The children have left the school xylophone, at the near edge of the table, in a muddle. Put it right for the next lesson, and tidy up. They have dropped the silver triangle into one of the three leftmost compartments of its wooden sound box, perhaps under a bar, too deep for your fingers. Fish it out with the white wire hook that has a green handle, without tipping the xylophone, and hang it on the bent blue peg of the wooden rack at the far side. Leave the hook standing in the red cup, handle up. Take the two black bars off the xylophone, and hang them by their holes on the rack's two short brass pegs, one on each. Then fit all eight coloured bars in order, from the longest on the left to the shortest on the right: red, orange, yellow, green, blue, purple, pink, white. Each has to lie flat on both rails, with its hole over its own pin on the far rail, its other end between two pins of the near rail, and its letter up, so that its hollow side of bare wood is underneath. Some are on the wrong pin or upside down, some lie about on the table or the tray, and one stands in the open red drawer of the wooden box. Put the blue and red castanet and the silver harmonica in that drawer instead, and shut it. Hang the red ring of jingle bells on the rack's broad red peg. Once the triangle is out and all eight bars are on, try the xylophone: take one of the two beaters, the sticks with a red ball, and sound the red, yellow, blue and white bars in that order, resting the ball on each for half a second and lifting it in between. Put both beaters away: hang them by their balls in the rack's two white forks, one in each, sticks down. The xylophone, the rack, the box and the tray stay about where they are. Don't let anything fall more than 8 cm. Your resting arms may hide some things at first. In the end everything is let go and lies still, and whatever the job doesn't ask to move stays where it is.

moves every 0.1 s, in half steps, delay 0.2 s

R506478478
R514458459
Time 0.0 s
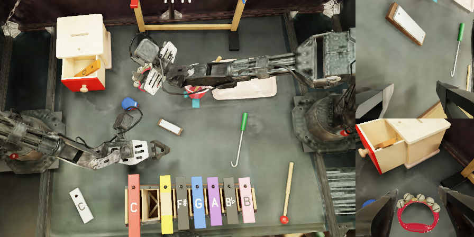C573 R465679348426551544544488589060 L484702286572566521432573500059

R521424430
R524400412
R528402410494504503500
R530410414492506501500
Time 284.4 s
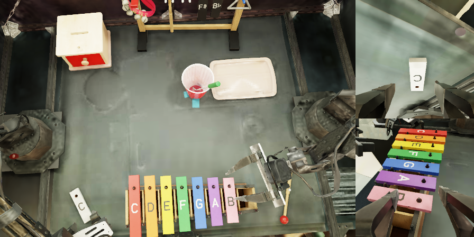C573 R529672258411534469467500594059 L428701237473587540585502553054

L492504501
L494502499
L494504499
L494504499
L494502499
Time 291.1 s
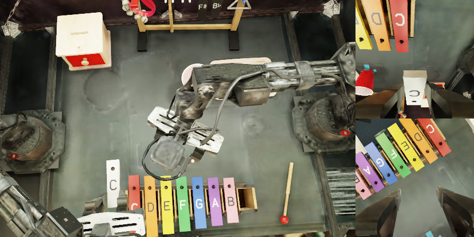C573 R495648273480587455410502544052 L461653254493586550600503509027

R502482502 L573500517498538496490
R500482504 L571500515498536498490
R502484502 L547500508500524498490
R502484500 L544498506500522496490
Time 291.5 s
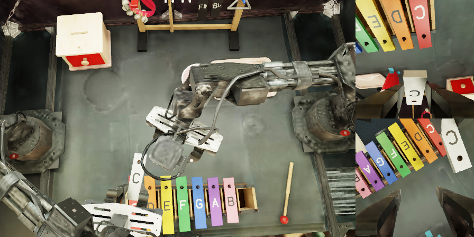C573 R495647274481587455410502543052 L473653258505587550599502485027

R502488498 L542500504498524498490
R502490498 L544498506498524498490
R502494500 L534498505498516498490
L528498503500512498490
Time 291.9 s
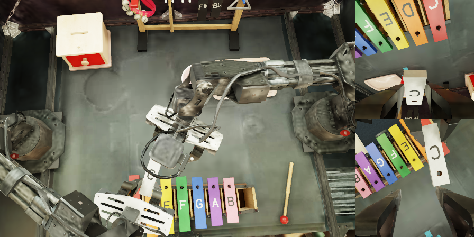C573 R495646274480587455410502543052 L480653260513587548596502471027

L526498500500512498490
L526498500500512498490
L524498500498512498490
L524498500498512498490
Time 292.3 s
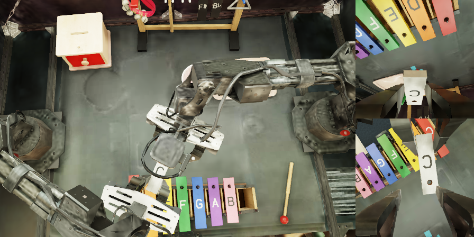C573 R495645274479587454410501543052 L484653261517587547593502464027

L524498500498512498490
L520498498498510498490
L514498497
L509498495
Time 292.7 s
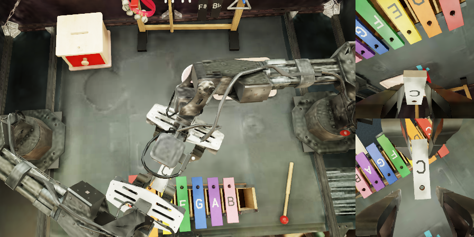C573 R495645274479587454410501543052 L487653262520587546591502458027

L507498495
L506498497
L505498494
L504498496
L504500496
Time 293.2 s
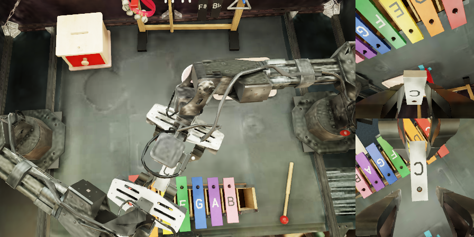C573 R495645274479587454410501543052 L488653262521587545590501456027

hold
hold
hold
hold
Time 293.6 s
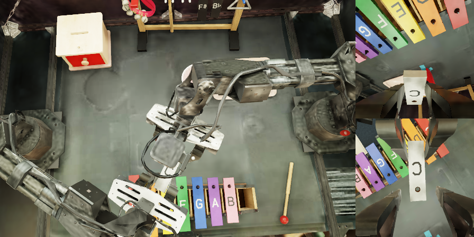C573 R495645274479587454410501543052 L489653262521587545590501456027

R497512492
R495520487500502500500
R495520487
R497524486
R497524486
R497526486
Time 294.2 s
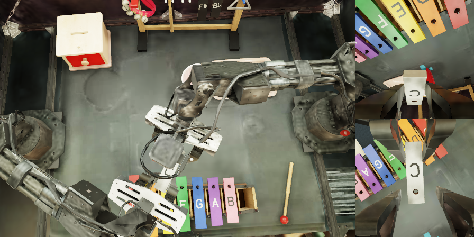C573 R494647273478586454410500544052 L489653262521587545590501456027

R497522490
R499526490
R497530490
R497532488
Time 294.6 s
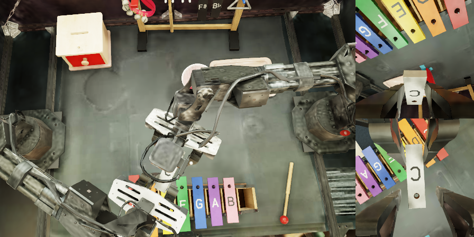C573 R493648272477586454410499544052 L489653262521587545590501456027

R497528486
R499522490
R501520492
R501516494
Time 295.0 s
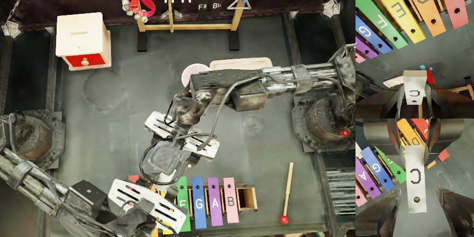C573 R493650271477586454410500544052 L489653262521587545590501456027

R501518494
R501518494
R501518494
R500510496
R500508498
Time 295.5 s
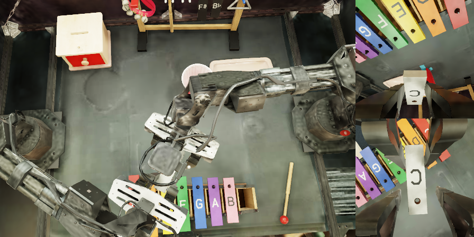C573 R493651271478586454410500544052 L489653262521587545590501456027

hold
R500502500502500500460
R500502500502500500460
R500500498500500500462
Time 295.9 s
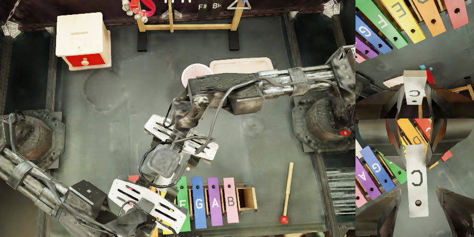C573 R493652270478587455410501544045 L489653262521587545590501456027

R500498500500500500474
R500498500500500500474
R500498500500500500474
hold
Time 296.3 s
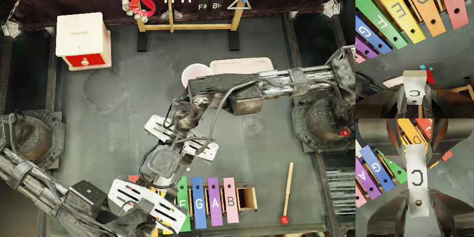C573 R493653270479587455410500544027 L489653262521587545590501456027

hold
hold
hold
L500498500500500500520
L500500500502500500519
L500500502500498500516
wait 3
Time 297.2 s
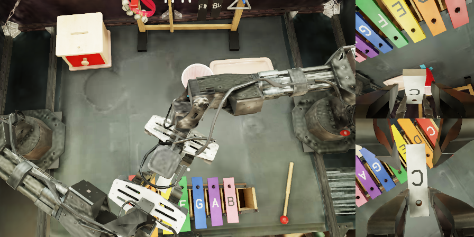C573 R493653270479587455410501544027 L489653262522587545590500456045

hold
L495484489
L492468483
L482458474
L475454470498500502500
R519508492500494500490 L456474472490494501500
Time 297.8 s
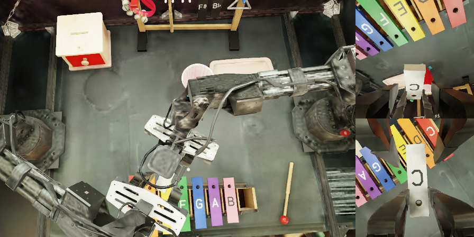C573 R493653270479587455410501544027 L488649261521587545590500457045

R539516486500488500490 L444494479482488500500
R556520481498482502490 L433502486478484500500
R564516480498480502490 L429502489476484500500
R566518480498482500490 L427506489478484500500
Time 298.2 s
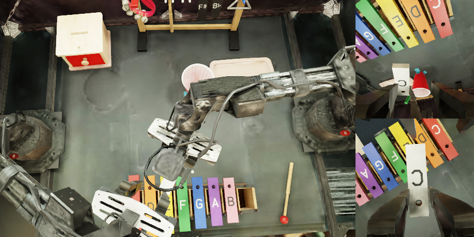C573 R496655269481587455408501540027 L481646256518590540593498462045

R566520482500482500490 L425508487478484500500
R566522480500480500490 L425510485476484502500
R566522480500480500490 L427510485476484502500
R566524480498480500490 L427512485476482502500
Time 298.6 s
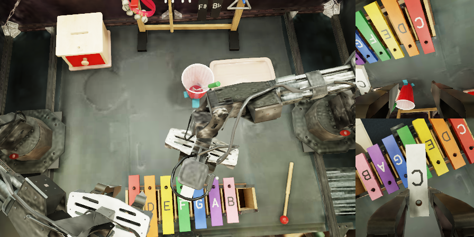C573 R506658266486587453404501530027 L469647254514594529596494473045

R566524480498480500490 L427512485476484500500
R566526482500480500490 L427514485478484502500
R566526482500480498490 L427514485478484502500
R568526482500480498490 L427514485478484502500
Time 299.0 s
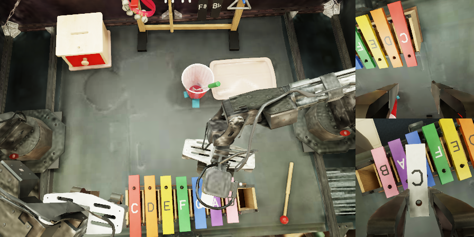C573 R516662262491587451402500518027 L457648252512598517599490486045

R568528482498482498490 L427516485476484502500
R566528482498482498490 L429516485476484502500
R568528482500480498490 L429518483478484502500
R568528482500480498490 L429518483478484504500
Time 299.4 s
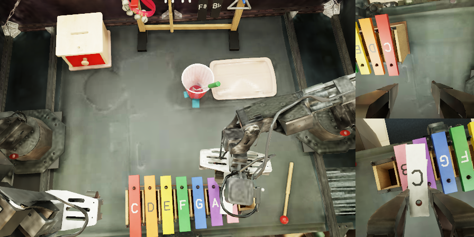C573 R527666259497587450400500507027 L445650249511599504599489498045

R568530482500480498490 L429520483478484504500
R551538487500486498490 L427520485478482504500
R535546493500490498490 L429520485478482504500
R522536500500494496490 L429520483478484502500
